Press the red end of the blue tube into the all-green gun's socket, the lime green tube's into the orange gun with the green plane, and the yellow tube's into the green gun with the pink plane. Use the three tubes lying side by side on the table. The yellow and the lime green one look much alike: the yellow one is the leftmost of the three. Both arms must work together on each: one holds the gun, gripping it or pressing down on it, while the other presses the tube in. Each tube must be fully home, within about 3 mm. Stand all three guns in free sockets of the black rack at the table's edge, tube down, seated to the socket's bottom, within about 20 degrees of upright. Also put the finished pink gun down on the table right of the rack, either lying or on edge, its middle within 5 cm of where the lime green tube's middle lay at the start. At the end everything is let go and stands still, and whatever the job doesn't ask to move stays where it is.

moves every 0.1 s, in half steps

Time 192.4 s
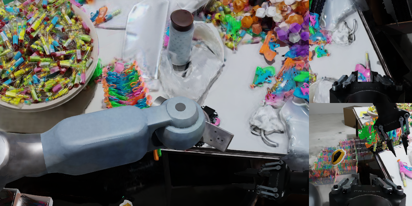C562 R546751330418552521525500597025e641693231 L536751363531588536456547423030e426676311

hold
hold
hold
hold
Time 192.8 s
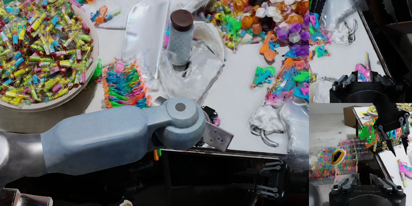C562 R546751330418552521525500597025e641693231 L536751363531588536456547423030e425676311

hold
hold
hold
hold
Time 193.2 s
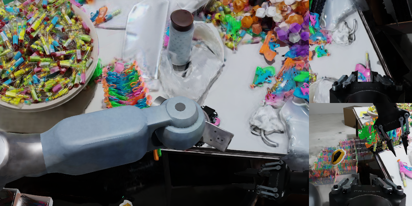C562 R546751330418552521525500597025e641693231 L536751363531588536456547423030e425676311

done
